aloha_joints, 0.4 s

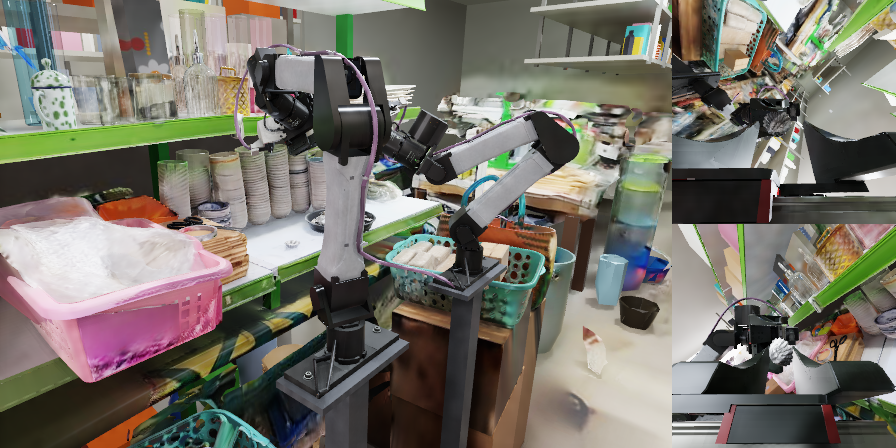R joints 29 47 20 56 -2 53, 255 -50 349, 75 46 47, 64 -34 -69, 33. L joints -20 83 88 -48 51 -87, 262 -34 353, 15 -89 -44, 61 -26 74, 70. Camera -403 723 434, 62 -72 -29, -76 -65 0
[-0.358, 1.453, 1.530, -0.844, 0.891, -1.525, 0.80, 0.499, 0.826, 0.343, 0.977, -0.041, 0.917, 0.38]

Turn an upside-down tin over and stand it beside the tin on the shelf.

[-0.406, 1.433, 1.476, -0.791, 0.824, -1.603, 0.81, 0.499, 0.826, 0.343, 0.977, -0.041, 0.918, 0.31]
